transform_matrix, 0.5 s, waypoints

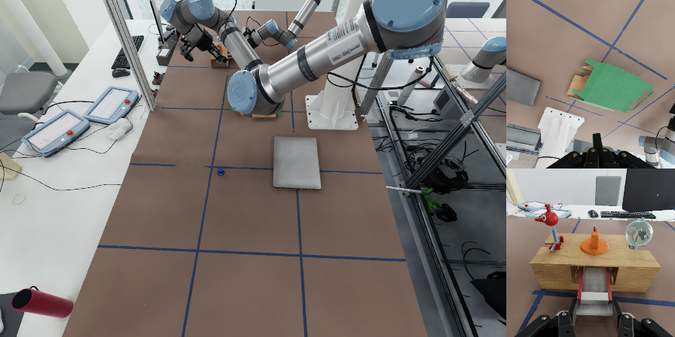R 561 -511 31, 80 4 -59, 4 -100 0, 52. L 548 40 342, -54 -28 -79, 46 -89 0, 0. Camera 378 1109 1013, 2 -58 -82, -100 -4 -1
right matrix: 0.593 0.044 0.804 0.561 0.024 -0.999 0.037 -0.511 0.805 -0.002 -0.593 0.031; gripper: 0.052
left matrix: 0.704 0.461 -0.541 0.548 0.367 -0.887 -0.278 0.040 -0.608 -0.003 -0.794 0.342; gripper: 0.000

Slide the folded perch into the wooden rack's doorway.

right matrix: 0.592 0.044 0.805 0.578 0.023 -0.999 0.038 -0.509 0.806 -0.003 -0.592 0.030; gripper: 0.012
left matrix: 0.704 0.461 -0.540 0.547 0.364 -0.888 -0.282 0.040 -0.609 0.002 -0.793 0.342
